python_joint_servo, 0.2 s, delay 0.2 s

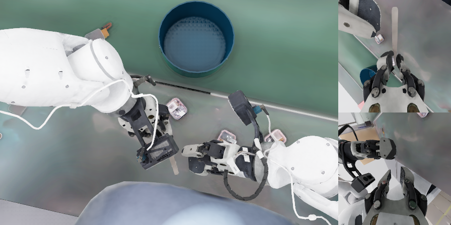R joints -1 -29 -19 -124 68 17 20, 271 -13 160, -1 84 -55, -19 -54 -82, 25. L joints -30 -59 50 -109 66 -25 17, 304 48 122, -20 -54 -82, -61 72 -33, 7. Camera 181 8 983, 19 4 -98, 21 -98 0
right.servo_j([-0.014, -0.499, -0.339, -2.168, 1.185, 0.299, 0.350])
right.gripper.move(0.025)
left.servo_j([-0.522, -1.023, 0.880, -1.894, 1.155, -0.440, 0.304])
left.gripper.move(0.007)

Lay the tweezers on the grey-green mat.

right.servo_j([-0.062, -0.557, -0.349, -2.157, 1.157, 0.258, 0.274])
right.gripper.move(0.024)
left.gripper.move(0.000)
